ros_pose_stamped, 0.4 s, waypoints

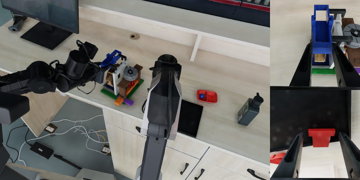R 375 -370 22, 28 -16 -95, 52 86 1, 52. L 371 -112 173, 87 -32 -37, -35 -94 0, 29. Camera -140 -330 704, 62 11 -78, 20 -98 2
right_pose: {position: {x: 0.3749, y: -0.3701, z: 0.0218}, orientation: {x: 0.266, y: 0.950, z: -0.038, w: 0.157}}
right_gripper: {position: 0.0520}
left_pose: {position: {x: 0.3714, y: -0.1124, z: 0.1728}, orientation: {x: 0.813, y: -0.147, z: 0.555, w: 0.098}}
left_gripper: {position: 0.0290}

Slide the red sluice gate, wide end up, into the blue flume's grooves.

right_pose: {position: {x: 0.3763, y: -0.3698, z: 0.0161}, orientation: {x: 0.267, y: 0.950, z: -0.038, w: 0.157}}
right_gripper: {position: 0.0494}
left_pose: {position: {x: 0.3717, y: -0.1124, z: 0.1730}, orientation: {x: 0.813, y: -0.148, z: 0.555, w: 0.098}}
left_gripper: {position: 0.0170}
